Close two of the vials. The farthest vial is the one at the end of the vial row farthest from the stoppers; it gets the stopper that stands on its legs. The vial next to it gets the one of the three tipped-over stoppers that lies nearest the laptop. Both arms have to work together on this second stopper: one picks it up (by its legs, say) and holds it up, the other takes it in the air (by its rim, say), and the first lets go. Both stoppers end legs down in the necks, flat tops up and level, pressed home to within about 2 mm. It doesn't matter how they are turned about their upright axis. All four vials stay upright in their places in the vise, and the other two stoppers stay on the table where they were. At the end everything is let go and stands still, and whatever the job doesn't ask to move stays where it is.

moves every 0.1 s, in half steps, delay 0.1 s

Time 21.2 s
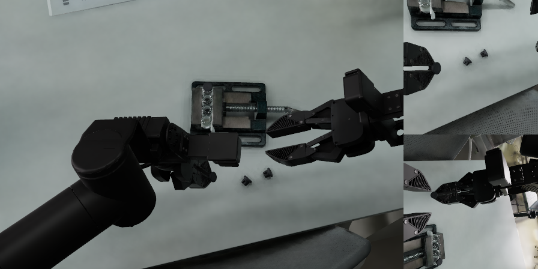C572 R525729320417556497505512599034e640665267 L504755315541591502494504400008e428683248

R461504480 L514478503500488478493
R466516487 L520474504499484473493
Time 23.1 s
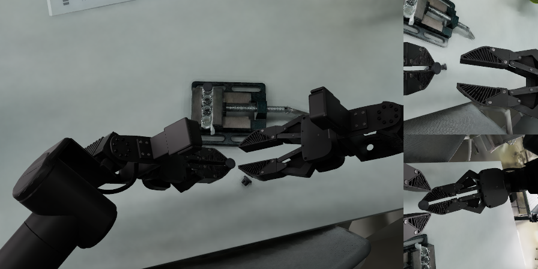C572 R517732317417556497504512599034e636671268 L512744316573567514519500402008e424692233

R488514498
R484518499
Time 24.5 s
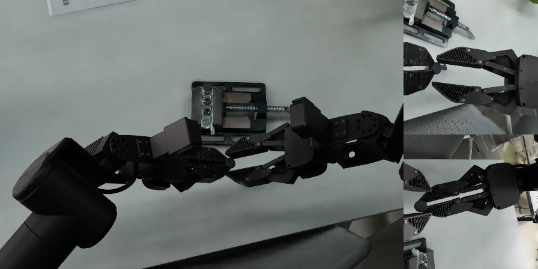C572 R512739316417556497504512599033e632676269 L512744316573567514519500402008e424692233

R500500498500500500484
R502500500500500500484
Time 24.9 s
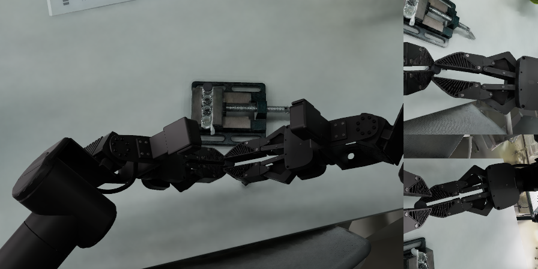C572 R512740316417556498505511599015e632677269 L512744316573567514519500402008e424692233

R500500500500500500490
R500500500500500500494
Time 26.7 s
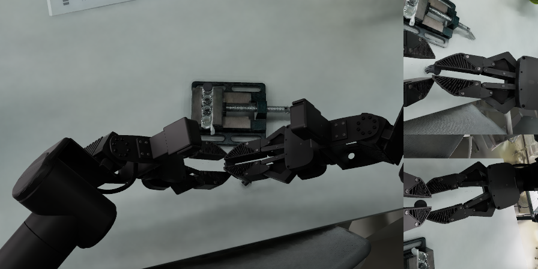C572 R512740316417556498505511599015e633677269 L511744316573567514519500402031e424692233

L476488497
L478492498
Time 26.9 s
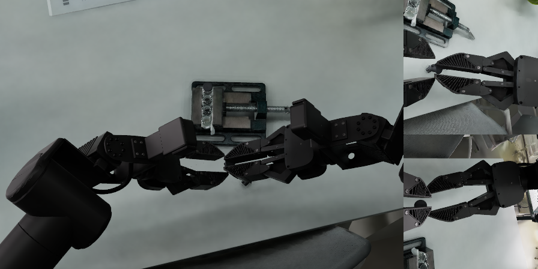C572 R512740316417556498505511599015e633677269 L510742316573567514519500402031e423691233

L480496498
L482498497
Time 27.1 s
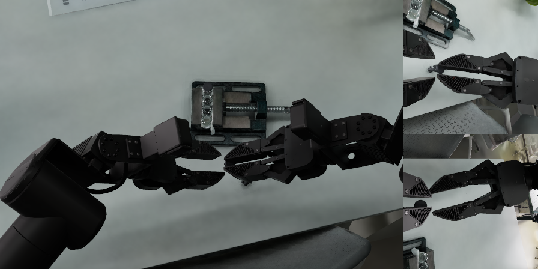C572 R512740316417556498505511599015e633677269 L508741315573567514519501402031e422690232

L480498496
L480498496
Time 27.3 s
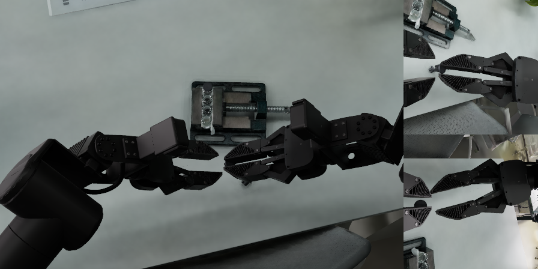C572 R512740316417556498505511599015e633677269 L507740315573567514518500402031e421690231

L482498499
L488500500
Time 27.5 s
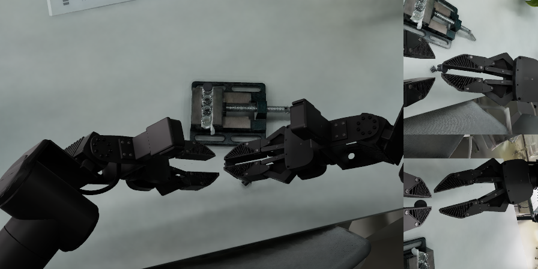C572 R512740316417556498505511599015e633677269 L506740315573567514519501402031e420690231

L490504500
L492504500
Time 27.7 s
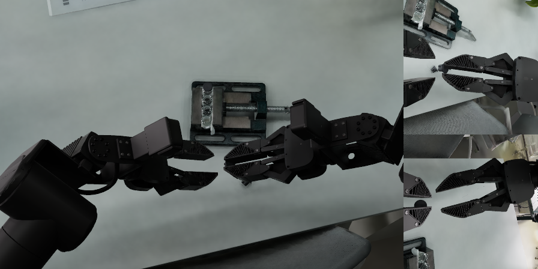C572 R512740316417556498505511599015e633677269 L506739315573567514519501402031e420689231

L492504500
L492504500
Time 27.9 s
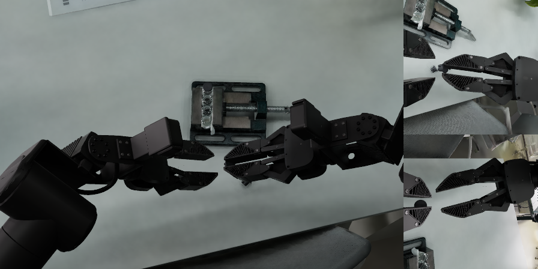C572 R512740316417556498505511599015e633677269 L505739315573567514518501402031e420689231

L492504500
L494504499
L496504499
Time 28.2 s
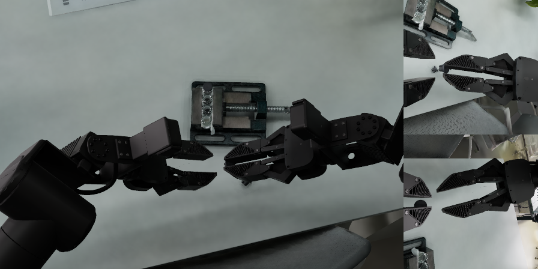C572 R512740316417556498505511599015e633677269 L505740315573567514519500402031e420689230

hold
hold
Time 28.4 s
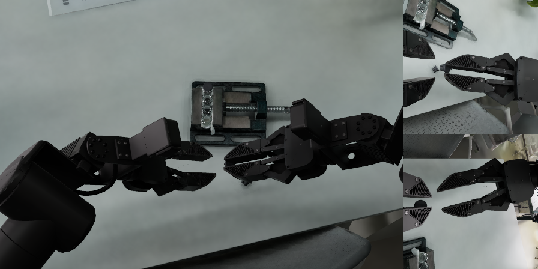C572 R512740316417556498505511599015e633677269 L505740315573567514519500402031e420689230

hold
R499502504498506498490 L488496498
R497504507499510496490 L476492495
R491504513497518493490 L457484490
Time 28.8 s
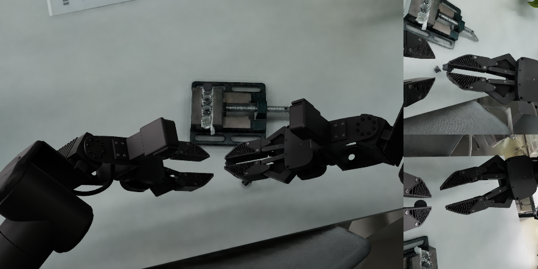C572 R513741317418558501509512599015e632677269 L502739314573567514519500402031e418688229

R488506518496526491490 L442478485
R488500510497516495490 L457484492
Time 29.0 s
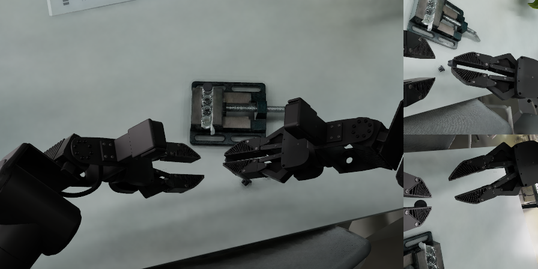C572 R512742319420560506517513598015e632677269 L498738313573567514519500402031e416687227

R488502510497516495490 L459484492
R490508519496524491490 L450478484
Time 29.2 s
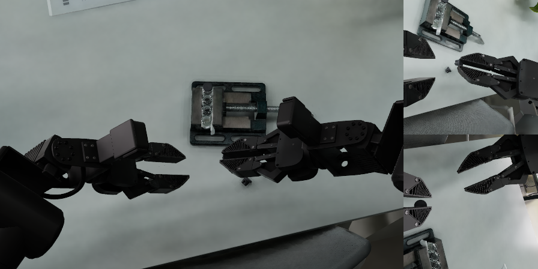C572 R511743321423563512526513596015e630678270 L493736312573567514519500402031e413685224

R488502510495518495490 L449484490
R487502514495518495490 L453482489
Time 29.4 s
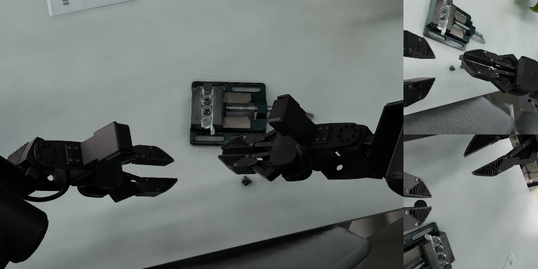C572 R511743322425565516532514594015e629679271 L487734311573567514519500402031e411683222

R490508520496526491490 L446480484
R489504514497520493490 L451484491
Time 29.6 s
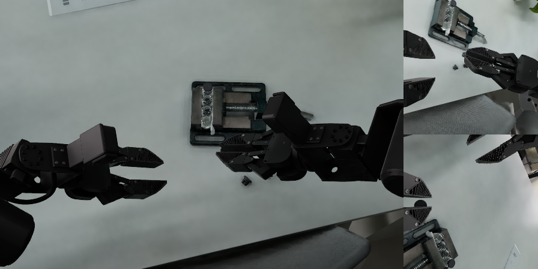C572 R510744324429567521540514590015e627681271 L483732309573567514519500402031e409681220

R487504516495520493490 L451484491
R488510520494528489490 L442478485
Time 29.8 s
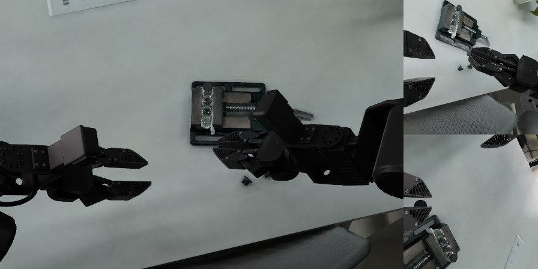C572 R510746326434571527550514586015e623684272 L477730308573567514518500402031e407678216

R487504514497518493490 L454486493
R487502516497520495490e463530501 L474492497
